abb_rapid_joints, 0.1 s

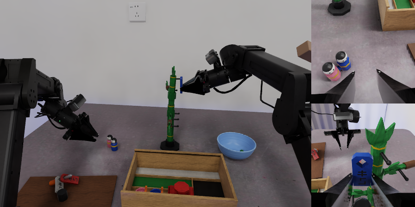R joints 16 137 144 -56 -62 -49, 491 -7 258, 4 93 -37, 100 -4 1, 24. L joints 17 131 105 -77 50 110, 422 299 82, 9 -77 -63, -100 -9 -3, 27. Camera -195 -17 478, 92 14 -38, 15 -99 0
T_ROB_R: MoveAbsJ [16.0,136.9,143.7,-56.4,-62.2,-49.0], vmax, fine, tool0;
T_ROB_R: g_MoveTo 23.7;
T_ROB_L: MoveAbsJ [17.4,130.7,105.0,-76.6,50.4,110.0], vmax, fine, tool0;
T_ROB_L: g_MoveTo 26.8;

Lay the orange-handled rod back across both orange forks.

T_ROB_R: g_MoveTo 13.3;
T_ROB_L: MoveAbsJ [25.6,124.4,95.3,-82.7,46.8,123.7], vmax, fine, tool0;
T_ROB_L: g_MoveTo 26.1;
